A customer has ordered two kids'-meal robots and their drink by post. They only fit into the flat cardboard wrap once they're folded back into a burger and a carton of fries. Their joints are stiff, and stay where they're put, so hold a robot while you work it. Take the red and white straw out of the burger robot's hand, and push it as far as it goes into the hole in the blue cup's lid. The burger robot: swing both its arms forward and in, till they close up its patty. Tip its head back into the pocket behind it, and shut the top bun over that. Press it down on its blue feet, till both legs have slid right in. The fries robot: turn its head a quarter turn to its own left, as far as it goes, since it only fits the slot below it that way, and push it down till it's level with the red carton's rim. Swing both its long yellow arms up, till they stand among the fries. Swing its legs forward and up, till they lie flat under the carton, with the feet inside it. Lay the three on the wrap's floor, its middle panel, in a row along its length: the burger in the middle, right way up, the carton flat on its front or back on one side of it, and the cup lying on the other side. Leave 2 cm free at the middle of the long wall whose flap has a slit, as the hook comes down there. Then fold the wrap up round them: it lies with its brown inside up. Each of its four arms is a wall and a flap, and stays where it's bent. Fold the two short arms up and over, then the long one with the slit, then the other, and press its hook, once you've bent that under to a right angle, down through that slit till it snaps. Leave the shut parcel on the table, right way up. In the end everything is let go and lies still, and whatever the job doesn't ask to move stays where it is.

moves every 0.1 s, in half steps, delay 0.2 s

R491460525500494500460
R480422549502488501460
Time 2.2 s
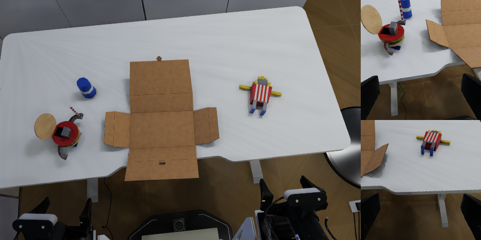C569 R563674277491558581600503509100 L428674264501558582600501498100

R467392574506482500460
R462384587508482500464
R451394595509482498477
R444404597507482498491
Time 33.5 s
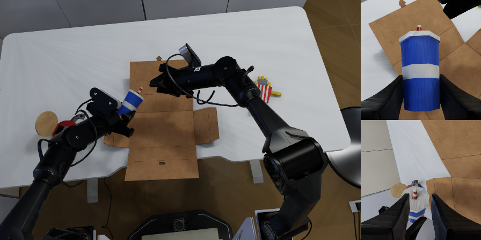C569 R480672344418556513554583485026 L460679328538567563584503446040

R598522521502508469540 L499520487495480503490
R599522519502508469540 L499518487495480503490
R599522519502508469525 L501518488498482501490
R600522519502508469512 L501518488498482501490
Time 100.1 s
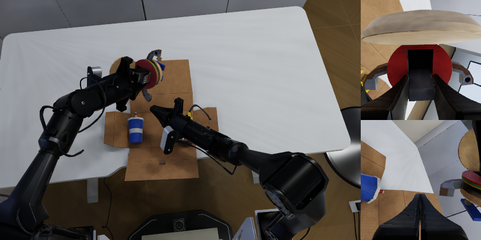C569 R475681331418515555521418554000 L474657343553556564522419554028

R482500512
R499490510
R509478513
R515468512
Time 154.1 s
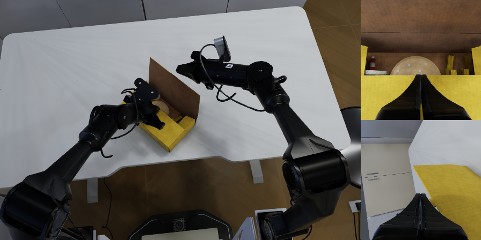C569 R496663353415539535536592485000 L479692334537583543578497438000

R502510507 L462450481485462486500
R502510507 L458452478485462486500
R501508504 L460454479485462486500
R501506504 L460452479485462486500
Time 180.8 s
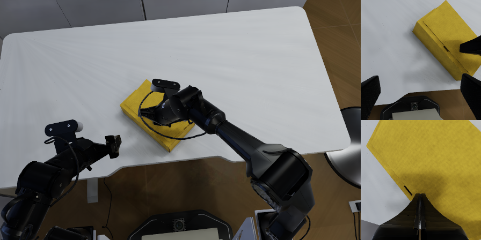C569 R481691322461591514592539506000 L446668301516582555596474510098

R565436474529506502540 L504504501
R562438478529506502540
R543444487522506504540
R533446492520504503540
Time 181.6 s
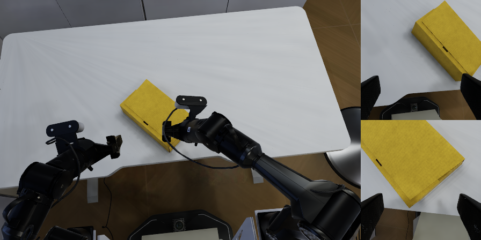C569 R499684312468590530595530510098 L447669301516581556596474510098

R515456500515504506500
R513458499513502506500
R513460499512502508500
R513460499512502508500
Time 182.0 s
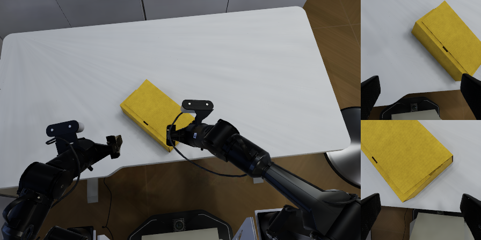C569 R502683311470589534595529510098 L447669301516581556596474510098

R513460499512502508500
R505462504511502507500
R500462506510502509500
R498464508508502508500
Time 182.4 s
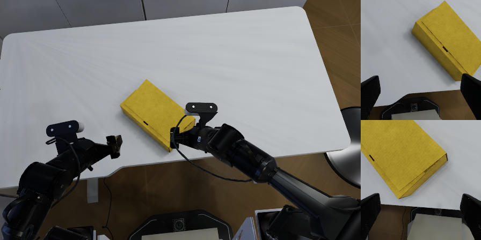C569 R504682309470589535595528511098 L447669301516581556596474510098

R498464508508502508500
R498464508508502508500
R498464508508502508500
R498470508507502506500
R496478507505502505500
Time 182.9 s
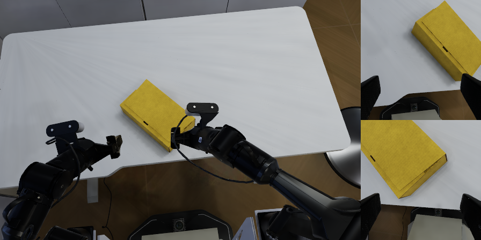C569 R505680309469588537595529511098 L447669301516581556596474510098

R499486504
R499494502
hold
hold
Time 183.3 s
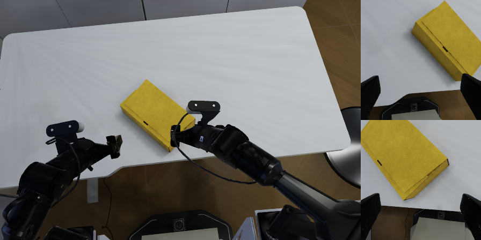C569 R504678310467586539594531511098 L447669301516581556596474510098

hold
hold
hold
hold
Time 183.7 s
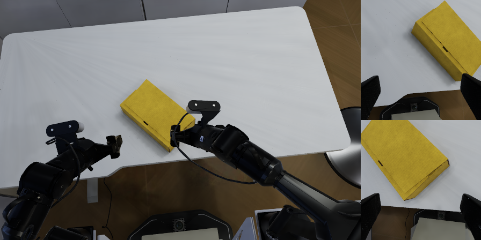C569 R504678310467586539594531511098 L447669301516581556596474510098

hold
hold
hold
hold
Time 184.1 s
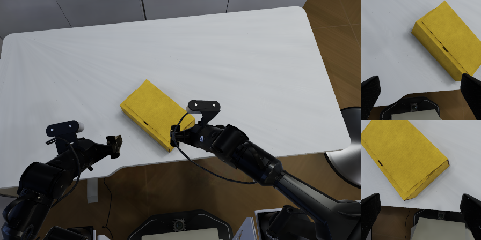C569 R504678310467586539594531511098 L447669301516581556596474510098

hold
hold
hold
hold
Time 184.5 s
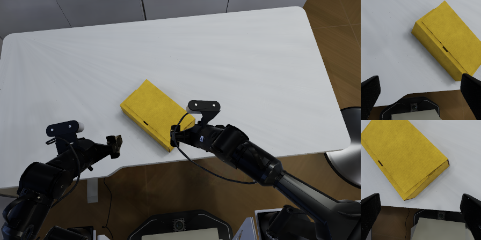C569 R504678310467586539594531511098 L447669301516581556596474510098

done
